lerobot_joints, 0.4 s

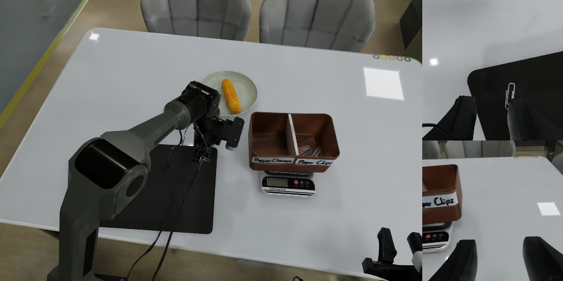R joints -1 14 -8 -9 17 10, 191 -289 177, 95 0 -32, 1 -100 3, 36. L joints -26 121 -95 -3 64 78, 399 114 49, 6 -3 -100, -98 20 -6, 24. Camera 4 35 733, 52 9 -85, 18 -98 0
{"right_j1.pos": -0.7, "right_j2.pos": 13.7, "right_j3.pos": -8.4, "right_j4.pos": -8.9, "right_j5.pos": 17.5, "right_j6.pos": 9.6, "right_grip.pos": 43, "left_j1.pos": -26.3, "left_j2.pos": 121.3, "left_j3.pos": -94.7, "left_j4.pos": -3.0, "left_j5.pos": 63.6, "left_j6.pos": 77.9, "left_grip.pos": 29}

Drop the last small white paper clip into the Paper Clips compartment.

{"right_j1.pos": -0.7, "right_j2.pos": 13.7, "right_j3.pos": -8.4, "right_j4.pos": -8.9, "right_j5.pos": 17.5, "right_j6.pos": 9.6, "right_grip.pos": 43, "left_j1.pos": -26.3, "left_j2.pos": 123.5, "left_j3.pos": -93.5, "left_j4.pos": -2.5, "left_j5.pos": 65.7, "left_j6.pos": 78.1, "left_grip.pos": 28}
